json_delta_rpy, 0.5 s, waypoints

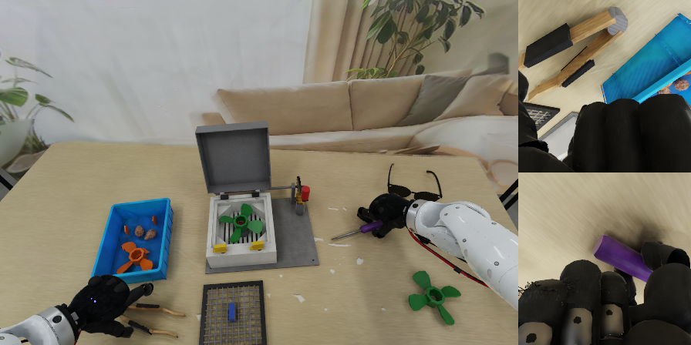R 516 -299 17, -6 30 -95, -97 -23 -1, 18, tips -9 -118 221, -9 -153 193, -1 -115 125, 6 -114 112, 16 -123 108. L 280 298 71, -4 -30 -95, 97 -22 3, 62, tips -29 106 210, -10 182 202, 0 121 121, 2 119 99, 18 123 95. Camera 87 -23 721, 68 5 -74, 1 -100 -5

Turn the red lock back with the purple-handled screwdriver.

{"right": {"position": {"x": 0.0, "y": 0.0, "z": 40.0}, "rotation": {"roll": -0.5, "pitch": 0.1, "yaw": -0.2}, "grip": 0.05, "thumb": {"thumb_x": -0.8, "thumb_y": -0.5, "thumb_z": 0.0}, "index": {"index_x": -0.1, "index_y": -0.2, "index_z": 0.1}, "ring": {"ring_x": -0.1, "ring_y": 0.0, "ring_z": -0.1}}, "left": {"position": {"x": 0.6, "y": 0.3, "z": 0.3}, "rotation": {"roll": 0.0, "pitch": 0.1, "yaw": 0.3}, "grip": 0.66, "thumb": {"thumb_x": 1.3, "thumb_y": 0.8, "thumb_z": 0.1}, "index": {"index_x": 0.8, "index_y": -1.1, "index_z": -0.2}, "middle": {"middle_x": 0.1, "middle_y": 0.0, "middle_z": 0.1}}}
